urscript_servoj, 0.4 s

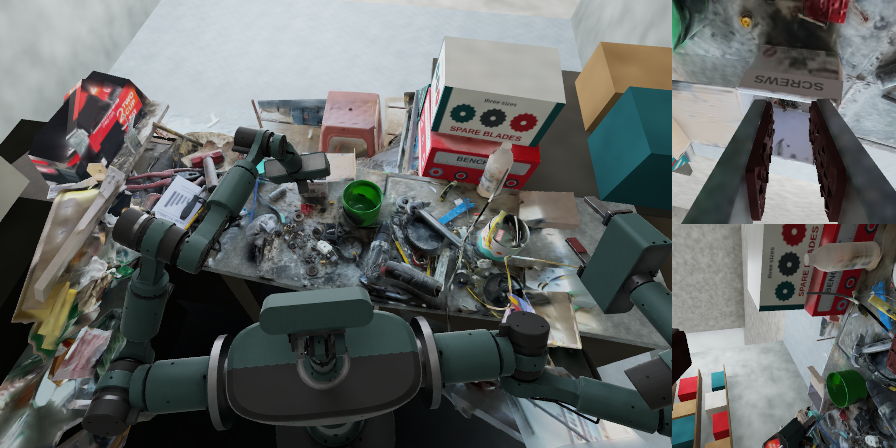R joints 142 31 112 121 117 -77 -51, 179 -490 387, 94 -1 -35, -35 -1 -94, 86. L joints -65 116 78 -68 -19 -57 -20, 520 14 142, 38 -16 -91, 3 99 -16, 15. Camera -129 -20 983, 51 -3 -86, -9 -100 -2
servoj([2.4862, 0.5496, 1.9575, 2.1127, 2.0388, -1.3487, -0.8986]) # right
rq_move(0) # right
servoj([-1.1413, 2.0303, 1.3548, -1.1801, -0.3312, -1.0029, -0.3522]) # left
rq_move(212) # left

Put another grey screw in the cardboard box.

servoj([-1.5041, 2.1266, 1.1573, -1.5438, -0.3171, -0.9542, -0.5532]) # left
rq_move(223) # left
